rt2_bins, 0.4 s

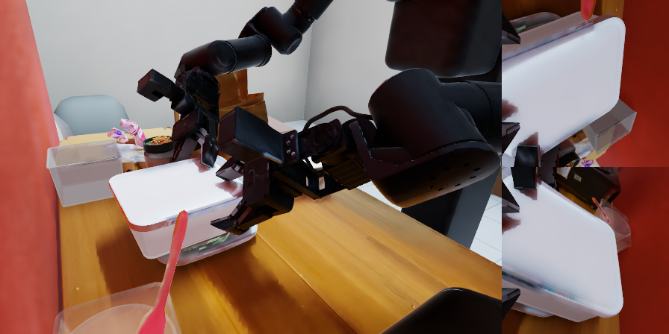R 510 -52 91, 33 77 -55, 51 -63 -58, 75. L 499 61 88, 46 -70 -55, -39 -71 58, 77. Camera 659 462 341, -42 -81 -41, -89 46 2

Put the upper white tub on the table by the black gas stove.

0 127 127 133 127 128 129 78 127 127 134 128 129 128 79
